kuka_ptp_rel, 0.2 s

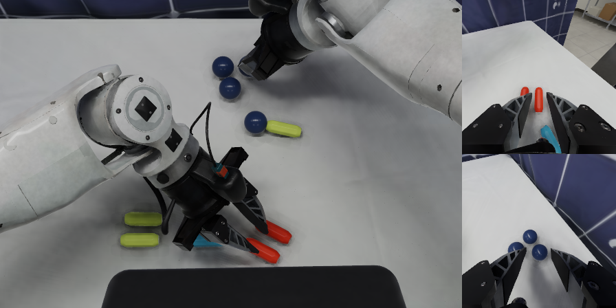R joints -22 -70 6 -51 46 33 32, 588 -15 55, 29 50 -82, 87 -50 0, 43. L joints 46 -53 -22 -91 -10 8 -71, 301 -9 51, -34 -60 -72, -87 49 1, 26. Camera 4 3 854, 46 2 -89, 1 -100 -2

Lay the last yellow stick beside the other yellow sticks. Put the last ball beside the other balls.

R: PTP_REL {A1 0.18, A2 0.49, A3 0.11, A4 -0.85, A5 0.12, A6 0.40, A7 -0.10}
R: GRIP(42.3)
L: PTP_REL {A1 -1.04, A2 0.48, A3 0.82, A4 -0.31, A5 -1.06, A6 0.11, A7 0.29}
L: GRIP(24.7)
